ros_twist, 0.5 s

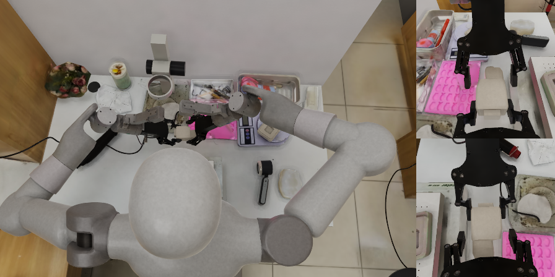R 366 20 193, -6 65 -76, 100 9 -1, 66. L 362 70 181, 9 -84 -54, -99 -10 0, 45. Camera -46 -40 1261, 34 0 -94, 4 -100 1

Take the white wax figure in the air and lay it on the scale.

right_twist: {linear: {x: -0.002, y: 0.014, z: -0.016}, angular: {x: 0.00, y: 0.00, z: 0.00}}
right_gripper: {position: 0.062}
left_twist: {linear: {x: 0.000, y: 0.000, z: 0.000}, angular: {x: 0.00, y: 0.00, z: 0.00}}
left_gripper: {position: 0.000}
